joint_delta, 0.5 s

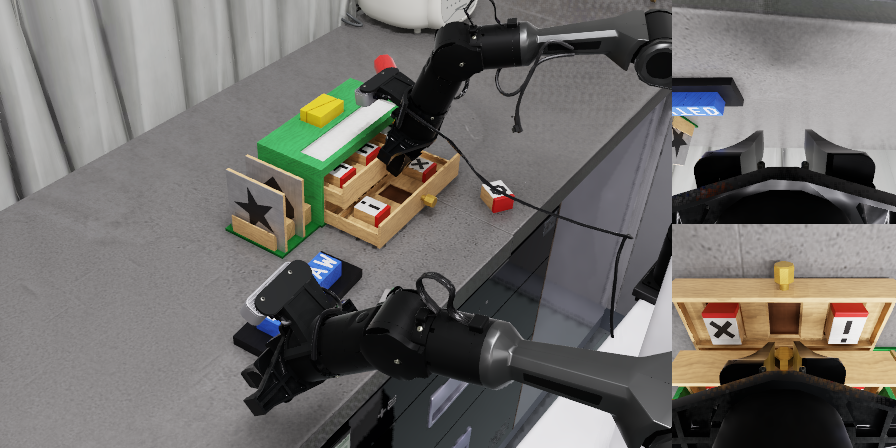R joints 29 107 -90 -8 60 28, 398 -119 75, 33 1 -94, -5 100 -1, 17. L joints 9 49 -31 -6 29 8, 256 325 117, 74 6 -67, -8 100 0, 40. Camera -188 752 806, 49 -60 -63, -78 -63 0

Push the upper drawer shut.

R482547425509515477483 L500500500500500500501
